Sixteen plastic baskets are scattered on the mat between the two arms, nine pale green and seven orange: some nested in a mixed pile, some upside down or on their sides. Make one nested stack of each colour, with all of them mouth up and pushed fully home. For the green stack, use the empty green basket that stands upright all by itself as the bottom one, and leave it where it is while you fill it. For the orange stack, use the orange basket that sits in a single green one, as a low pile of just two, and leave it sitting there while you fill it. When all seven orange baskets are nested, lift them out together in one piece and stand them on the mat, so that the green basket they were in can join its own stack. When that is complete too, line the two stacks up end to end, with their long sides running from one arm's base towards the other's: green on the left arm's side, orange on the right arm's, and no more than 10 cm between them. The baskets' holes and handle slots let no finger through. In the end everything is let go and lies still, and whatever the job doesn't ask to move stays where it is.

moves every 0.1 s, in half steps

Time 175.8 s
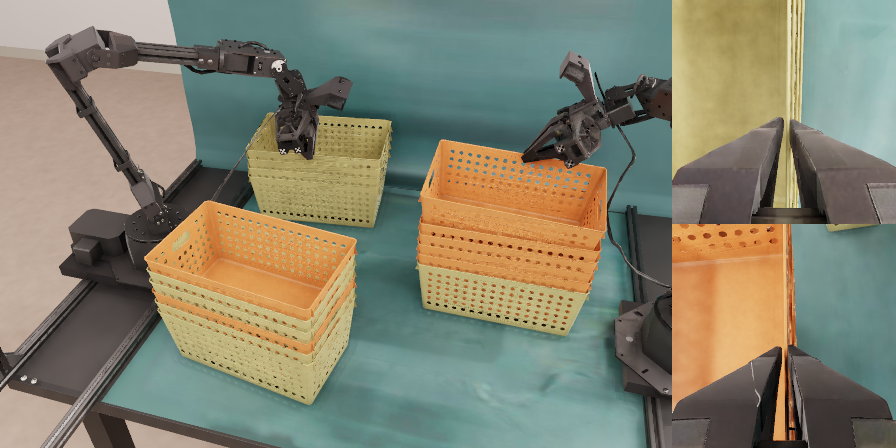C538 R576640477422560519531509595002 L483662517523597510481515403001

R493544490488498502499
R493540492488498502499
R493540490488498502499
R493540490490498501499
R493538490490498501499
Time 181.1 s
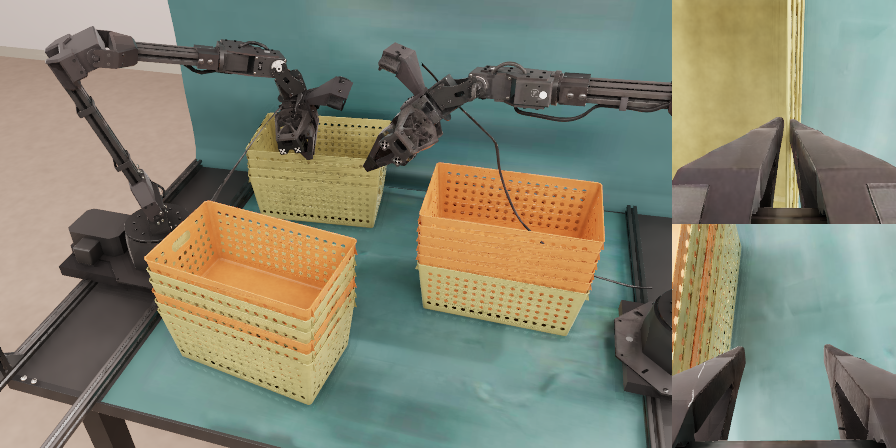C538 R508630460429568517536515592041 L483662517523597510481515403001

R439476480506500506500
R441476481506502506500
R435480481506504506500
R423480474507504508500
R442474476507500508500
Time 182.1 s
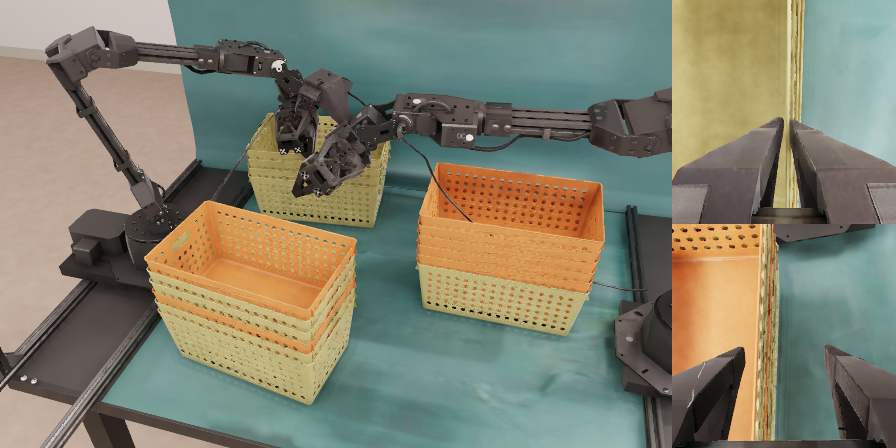C538 R482634450429567522540513591041 L483662517523597510481515403001

R474466490507502508500
R474464491505502509500
R473466488505502509500
R477466488505502509500
R479464486505500509500
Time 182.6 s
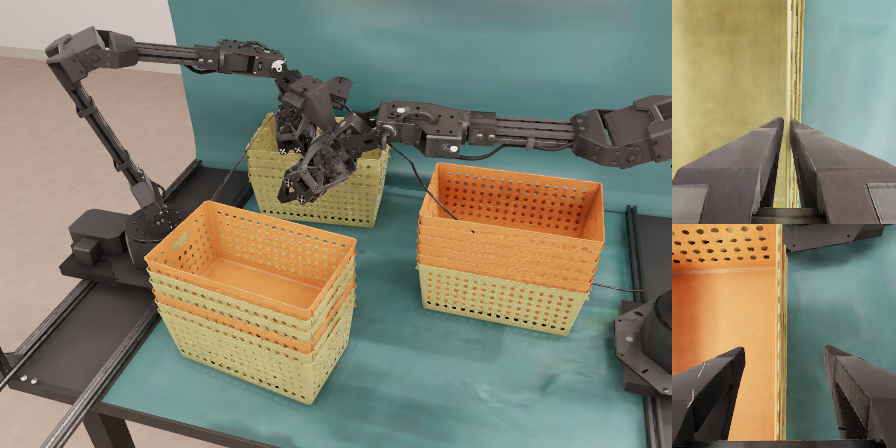C538 R476635448429567524541511591041 L483662517523597510481515403001

R482466489505500509500
R484464490505502509500
R483462493506502511500
R486462490505500509500
R491460492503500510500
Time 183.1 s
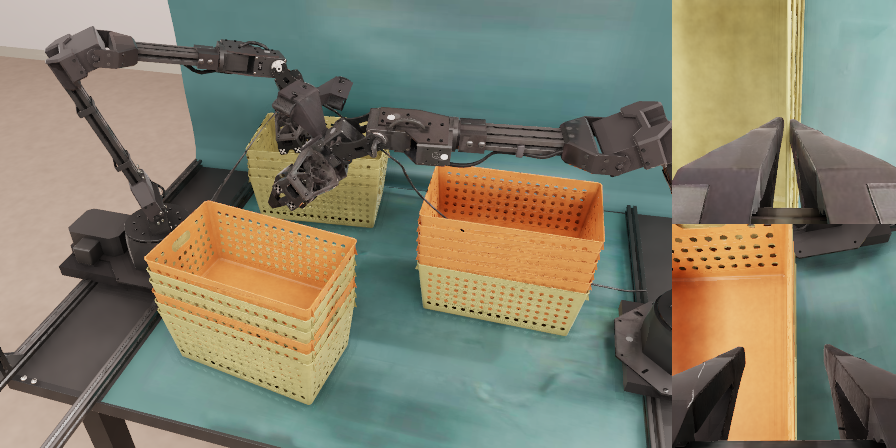C538 R473636447429566525541511590041 L483662517523597510481515403001

R497458497503500510500
R497460499503500510500
R497458499503500510500
R499458498503500510500
R499464498502500508500
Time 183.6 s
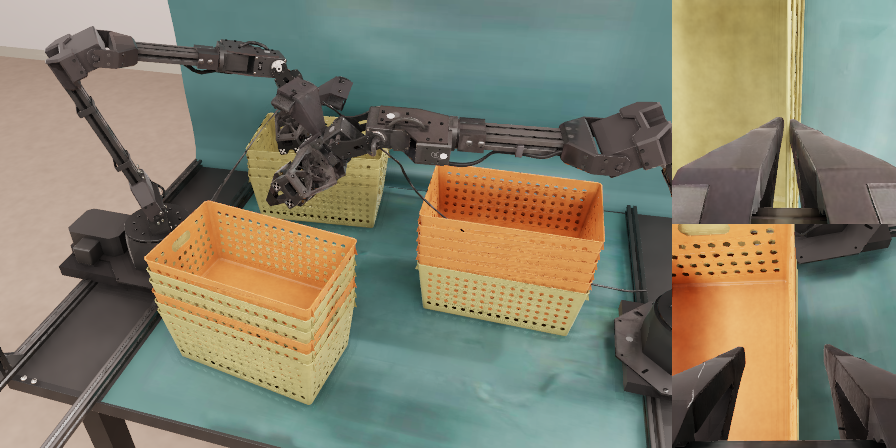C538 R473635447428565525541511590041 L483662517523597510481515403001

R501472497502500506500
R501476497
R503478497
R502484499
R503490501
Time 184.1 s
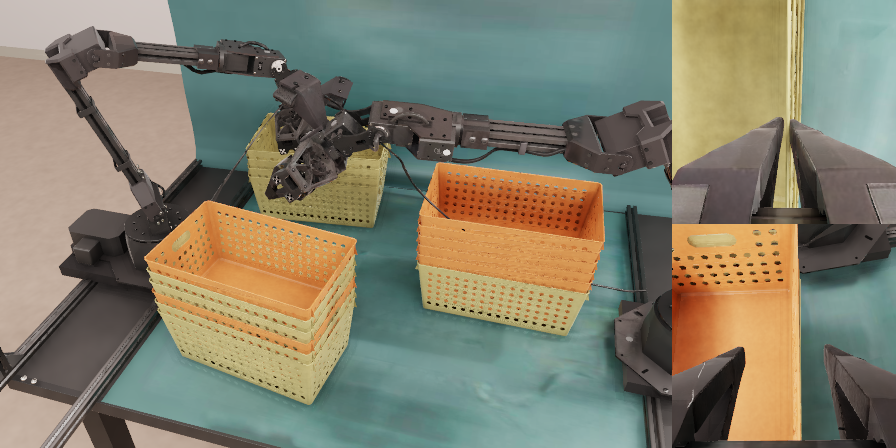C538 R473631447427563525541511591041 L483662517523597510481515403001

hold
hold
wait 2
R500504500
R500534500
R499562503
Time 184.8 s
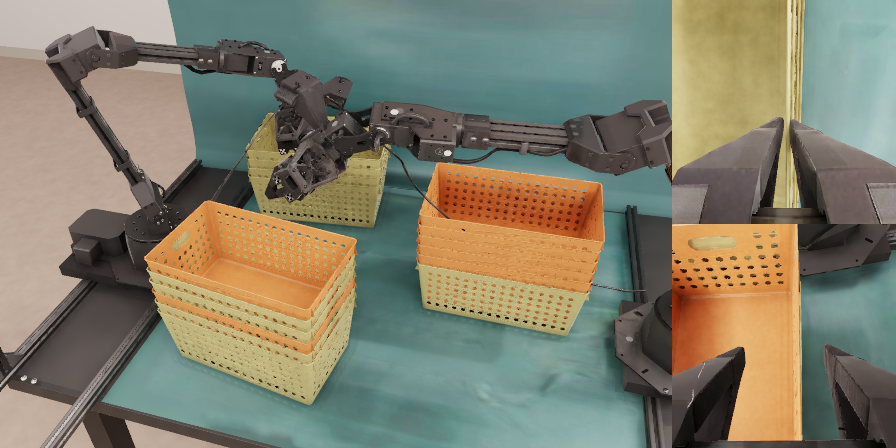C538 R472633447426562526541512590041 L483662517523597510481515403001

R500564500
R503570501501500497493
R502582499499500498493
R503576501499500496491
R503564501501498496495
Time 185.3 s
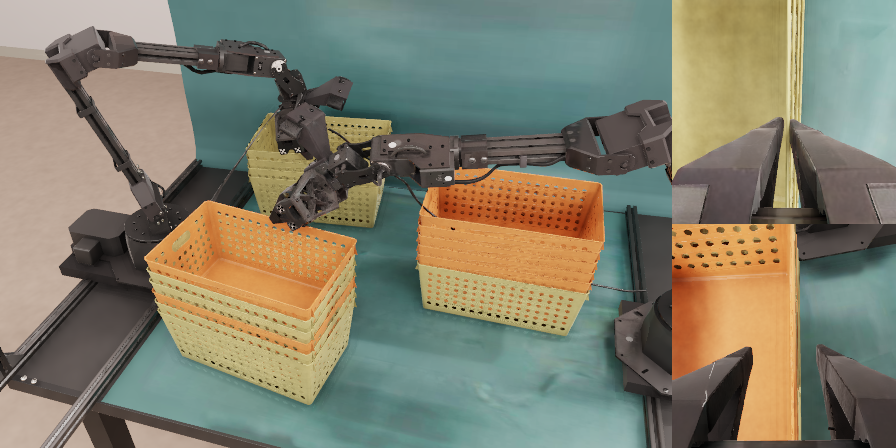C538 R472644447425561526541512590032 L483662517523597510481515403001

R503550501
R501540504
R501532504
R503532501498500494500
R503532503498502494500
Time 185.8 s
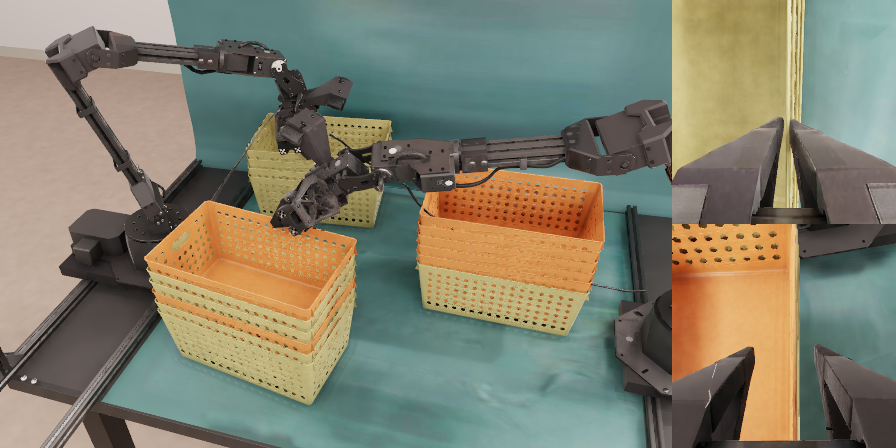C538 R473646447425561526540512591031 L483662517523597510481515403001

R503530501498502494500
R503526503498500494470
R501522502499500496470
R501514502501500497483
R500508500
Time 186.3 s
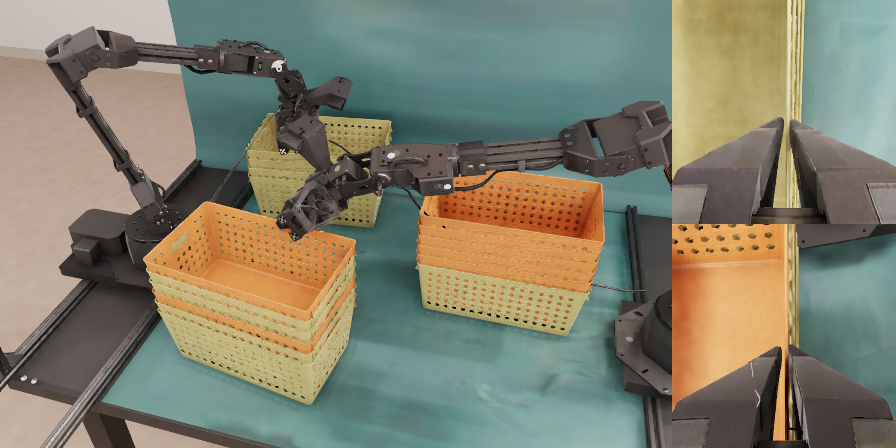C538 R473648447426562525541512590002 L483662517523597510481515403001

R501508502
R501508504
R501492502
R500474500
R499456498
R497434499
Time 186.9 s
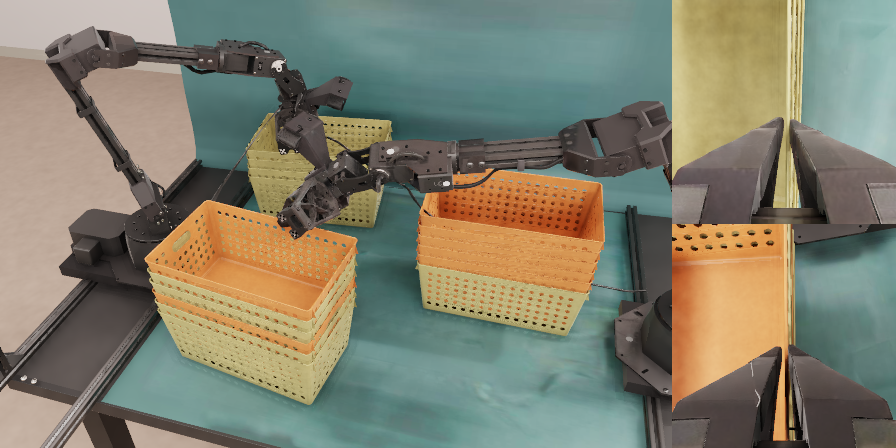C538 R473647447428565526541510590002 L483662517523597510481515403001

R497402499
R497376499
R497366499500500506499
R499370498498500507499
R499410498498500507499
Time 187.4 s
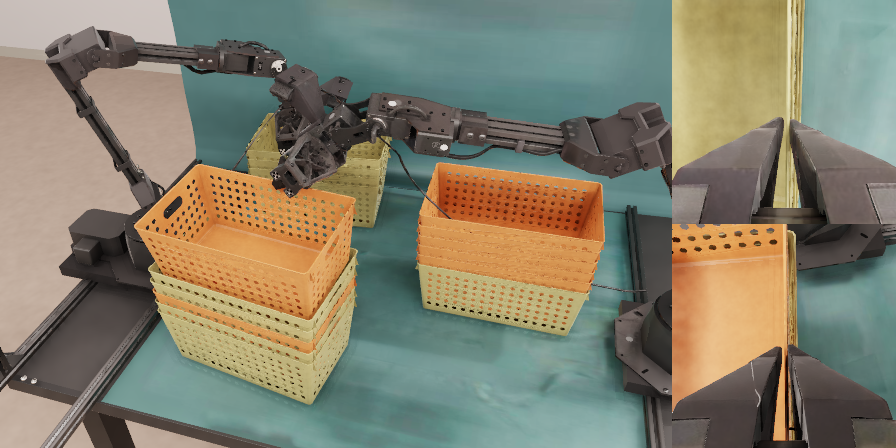C538 R473628447429565526541509591002 L483662517523597510481515403001

R499444498499500509499
R497466499500500506499
R499468498500500506499
R500470500500500506499
R497468497501500508499
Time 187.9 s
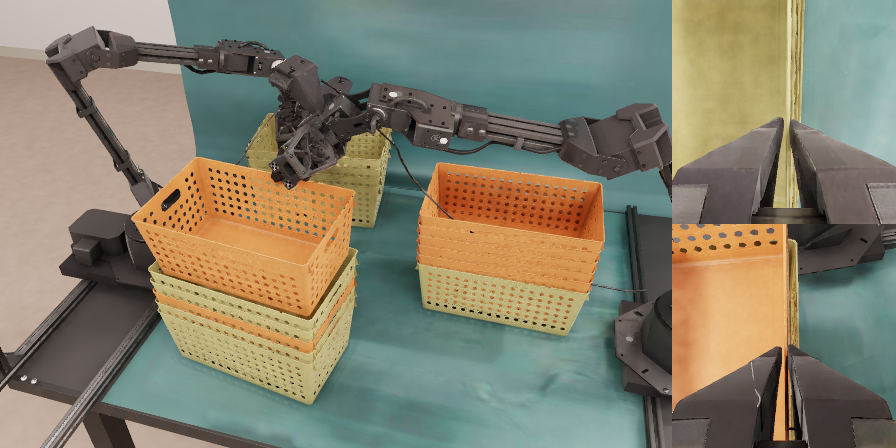C538 R473626447428565525541510591002 L483662517523597510481515403001

R500472500500500506499
R500478500
R500486500
R502490499
R502494499
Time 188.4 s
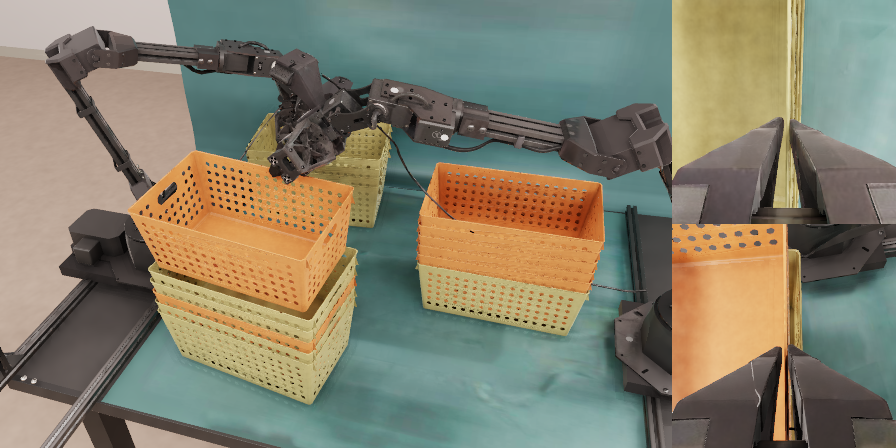C538 R472624447427564525541511591002 L483662517523597510481515403001

R502494499
R503494501
R503494501
R502494499
R502496499
R502494499
R502494499
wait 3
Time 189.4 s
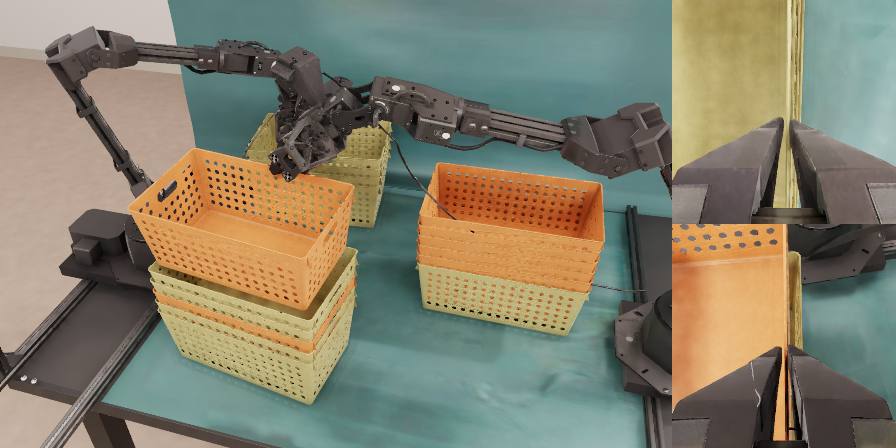C538 R473623446427563525541511591002 L483662517523597510481515403001

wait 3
R525492511498498501499 L500498500500498500526
R548478520 L499500503500498500526
R548478527498498501499 L500500500500498500518
R553480527
R560488525496496499499
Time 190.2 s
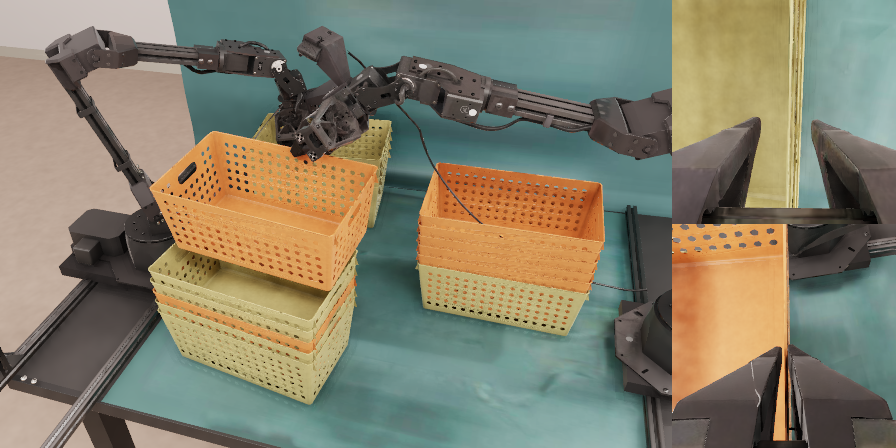C538 R482617450426563523539512591002 L483662517523597511482515403026

R569484526496496499499
R549490522
R549494522497498499499
R557500522
R569496524495496497499
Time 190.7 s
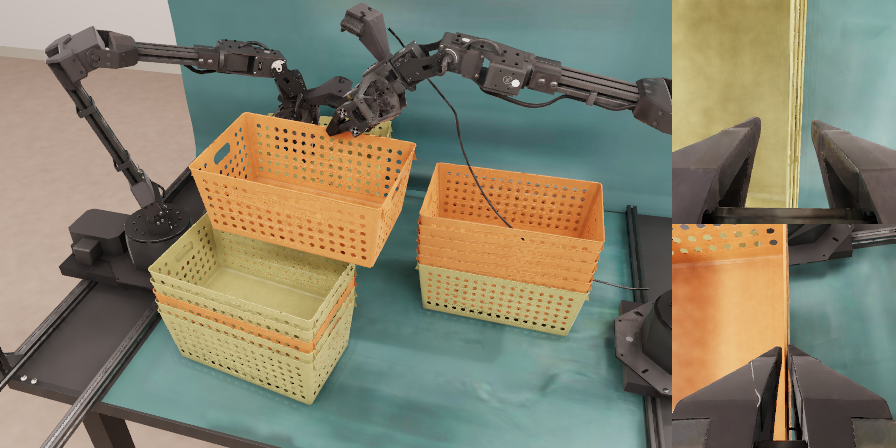C538 R496611455424562520535513593002 L483662517523597511482515403026

R549500522
R552504523
R557510520496498495499
R568506522496496495499
R548508520
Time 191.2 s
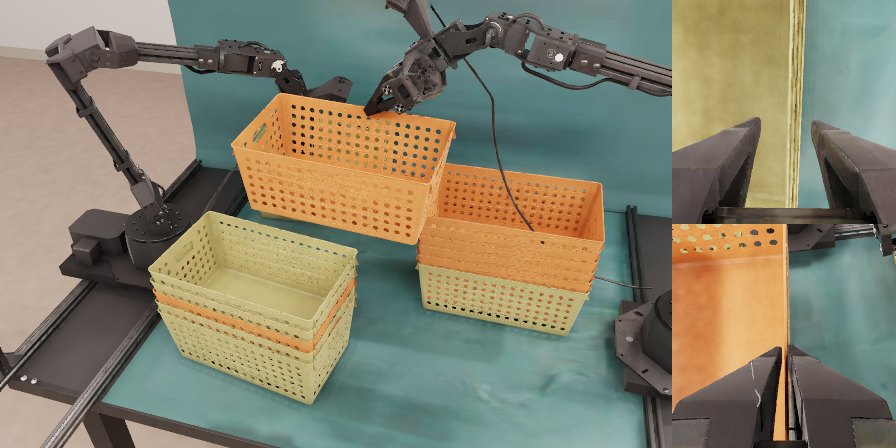C538 R510606460423561519534514593002 L483662517523597511482515403026

R551514522494500496499
R557516520496498495499
R568516522496498495499
R548518520494500496499
R548520520494498496499
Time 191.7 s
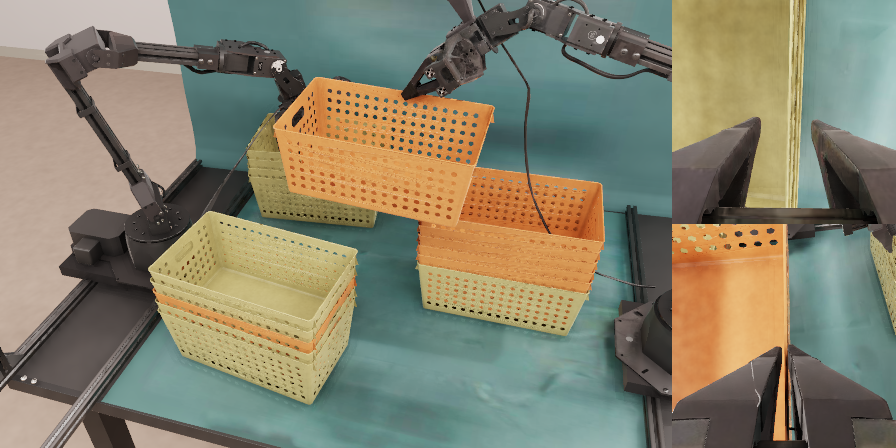C538 R524603464422561518532513594002 L483662517523597511482515403026

R557524520494498494499
R568520522494498496499
R547524521492500496499
R547526521492500494499
R552528519492498494499
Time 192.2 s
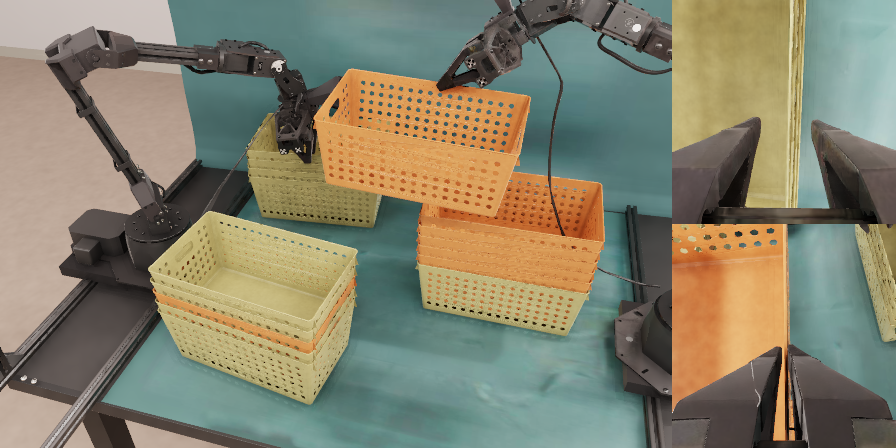C538 R538601467422560517530513594002 L483662517523597511482515403026

R566528521492498494499
R547528521492500494499
R546530519490498495499 L500478500
R552534519490496495499 L499458503
R567534525490498495499 L501440504
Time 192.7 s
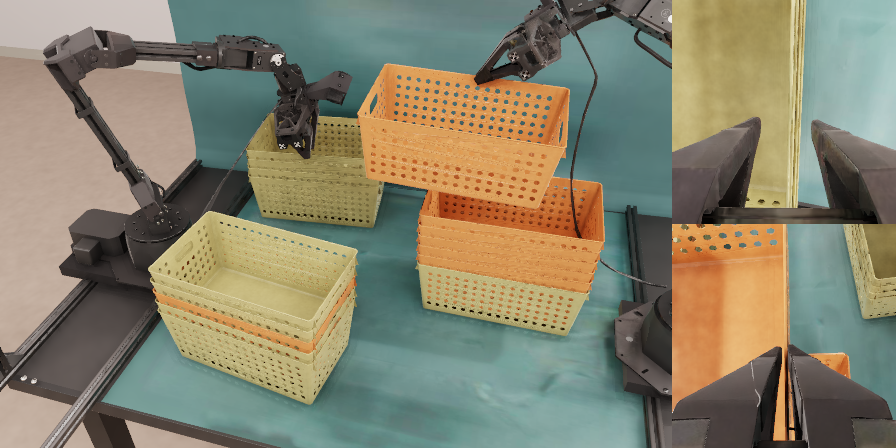C538 R553600470422561517529511595002 L483658517522597511482515403026

R547534521491500497499 L503452503
R546536519489500497499 L500450487500502500500
R552542517488498495499 L498442473
R566544523486500496499 L498432461501504502500
R545542523487500498499 L499450471
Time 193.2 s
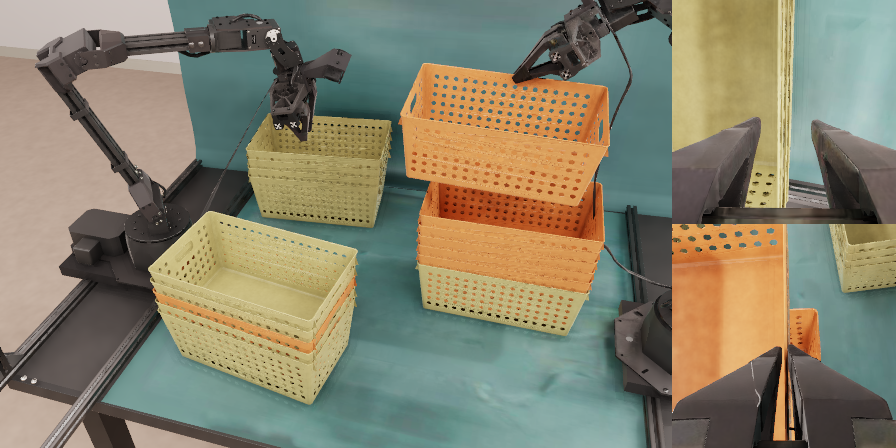C538 R568602473423561518530510595002 L482646512522597510481514403026

R533552519487498498499 L495466459501504504506
R528562516487498500499 L491474444502502506506
R537568518487498500499 L490472423500506506500
R526556517487500500499 L494480443501506504500
R509558514485500500499 L493484446501506504500
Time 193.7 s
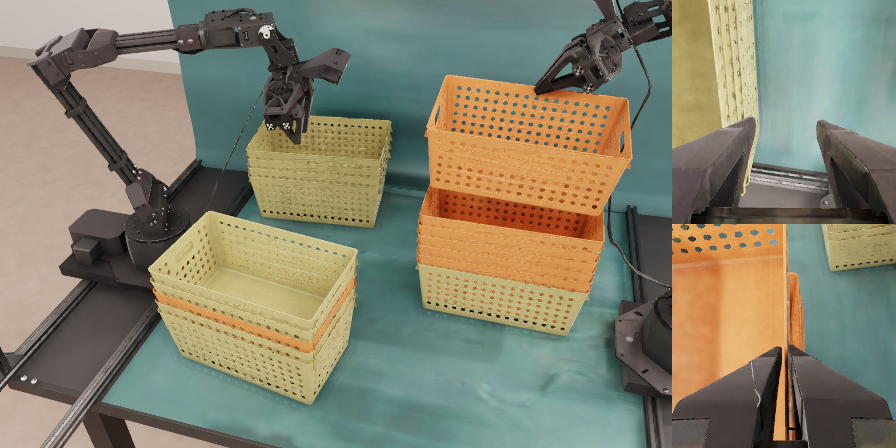C538 R576608474423561518529509595002 L480641500518598510478514403031

R495560510485498500499 L489488439501504504500
R491566511485498500499 L488486422499506504500
R491556511487500500499 L490490442499506504500
R491554511487500500499 L491492444501506504506
R490556509488500502499 L489494439501504504506
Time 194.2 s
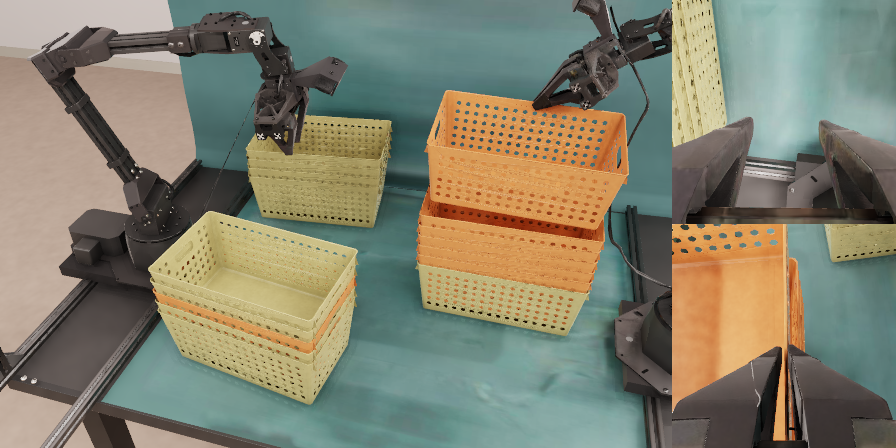C538 R576615475423561518529509595002 L477639486515598509476513404035

R490560507488498502499 L485494421502506506500
R490554507485498500499 L490494442501506504500
R492556509485500500499 L490496442501506504500
R492562507485500500499 L489500439502504506500
R492570509487500500499 L485500421502506508500
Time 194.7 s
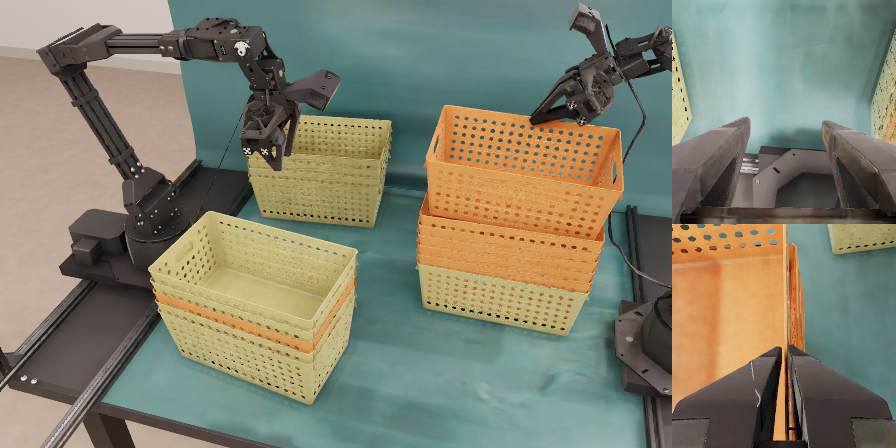C538 R576622475423561517529510595002 L474638471513599508472512405037

R492558507487498500499 L490500442502506506500
R492562507487500500499 L488502443502506506505
R491572505485500500499 L488502437502504506505
R491582505485500500499 L483500421502506506500
R491568505485500500499 L488502443503504503500
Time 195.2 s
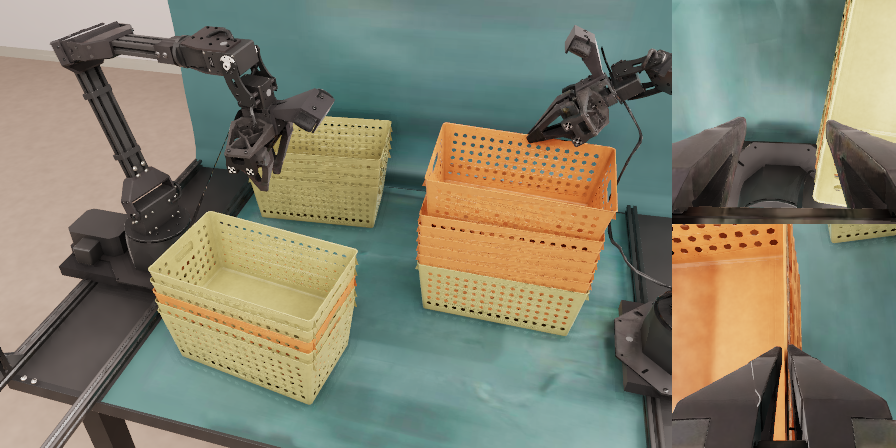C538 R576630475423561518529509595002 L470637456510599508468511406041

R491570505485500500499 L486502444504504505500
R491576505485498500499 L486502435504504505500
R490584503484498501499 L481502422502506506500
R490572501484500501499 L486504442501506504500
R492552502485500500499 L484504442503504503500
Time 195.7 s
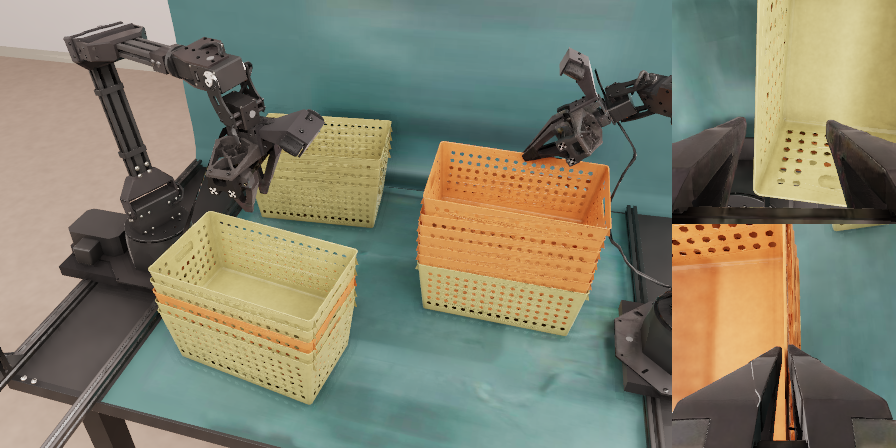C538 R576639476423561518529509595002 L466637443507599509465511407041

R494538500487500500499 L482502437503502503500
R493536498485498499499 L475502422504506505500
R494532500487498500499 L483504440503506503500
R494534500487498498499 L484504442
R495524497489498499499 L483504440501502502500
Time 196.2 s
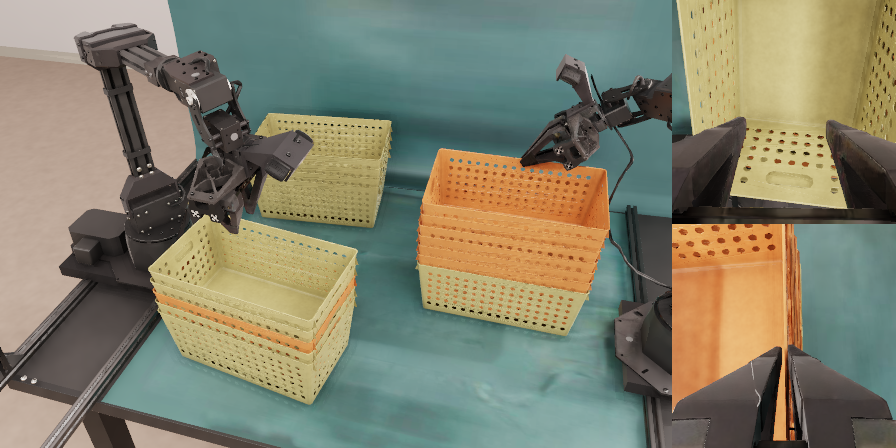C538 R576642476423562516529512595002 L462637430506599509464511408041

R497516497494500500499 L479504435501504504500
R497508497 L480502443503506503500
R497504499 L489502466
R497504499 L493502473
R499504498 L493502473
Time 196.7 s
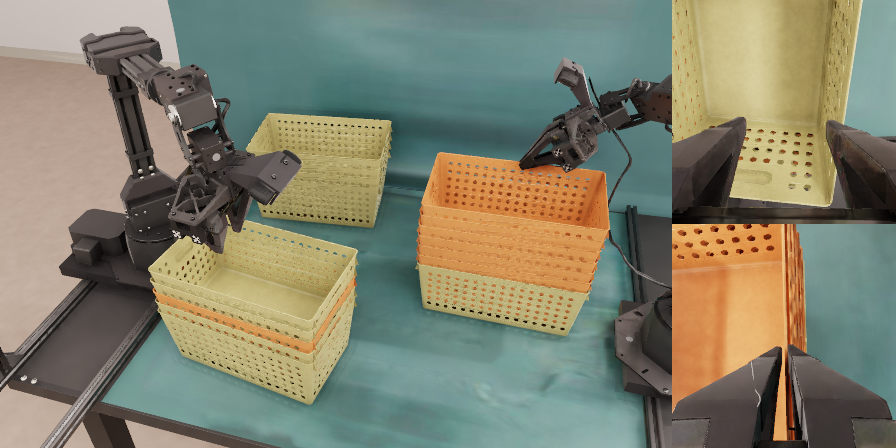C538 R575643476423562515530514594001 L458638420504599510461511408041

L491502473
L492502475
L493502479
L495502483501502502500
L495500483
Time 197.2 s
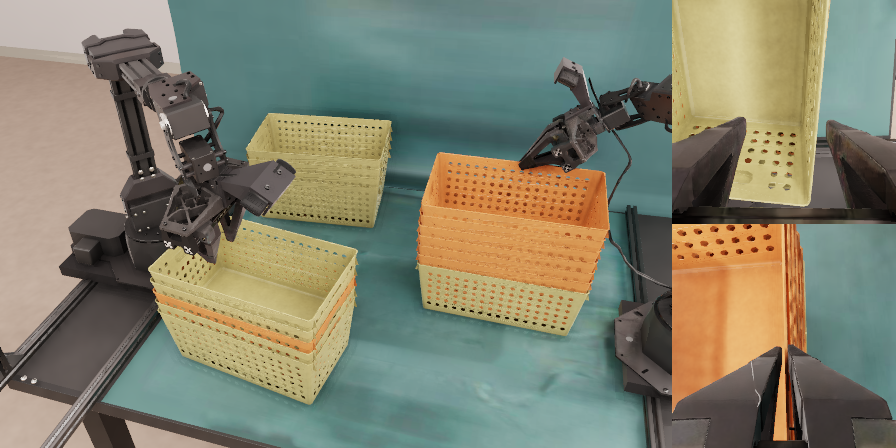C538 R575643476423562515530514594001 L456638415504599510461511409041

L495502483
L497502484
L497502490
L499500496
hold
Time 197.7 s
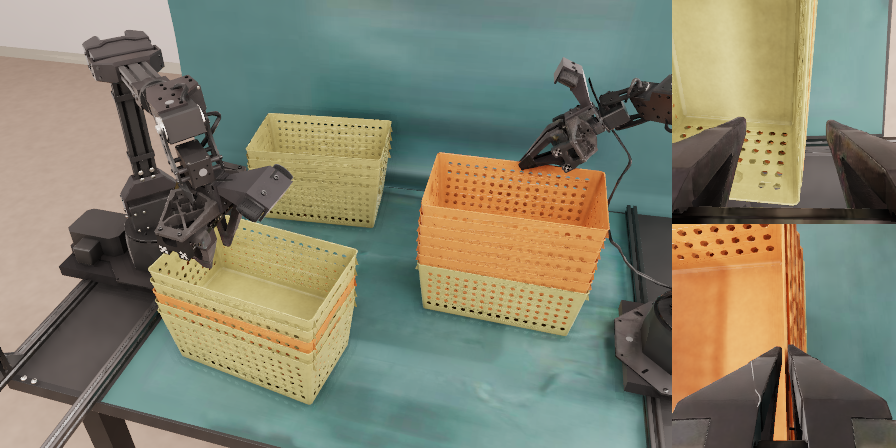C538 R575643476423562515530514594001 L456638413503599510460510409041

hold
L503530497
L506560498
L504562501
L503568503503502501493
L502578506504500501493
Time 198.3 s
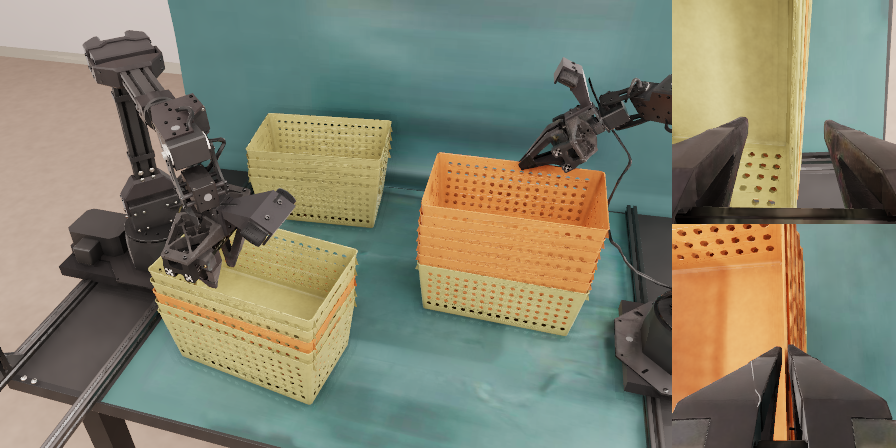C538 R575643476423562515530514594001 L456648412504600509460510409037

L501572504504500501491
L500558506503500501494
L500534506
L500518506
L500510506
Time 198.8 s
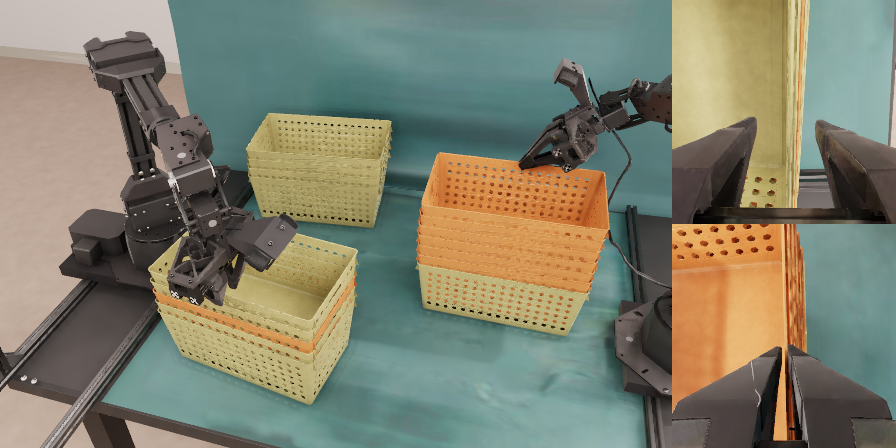C538 R575643476423562515530514594001 L456656412504600509459510409030

L500510506
L500508506
L501508508
L500506506502500499470
L501504504502500499470
L501502504502500499484
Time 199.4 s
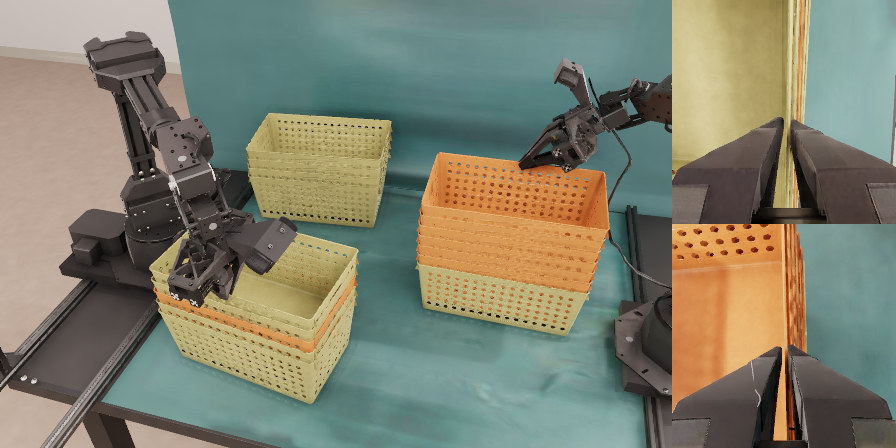C538 R575643476423562515530514594001 L456657412503599510459511409001

hold
hold
hold
L501486502
L503470501
L504448499
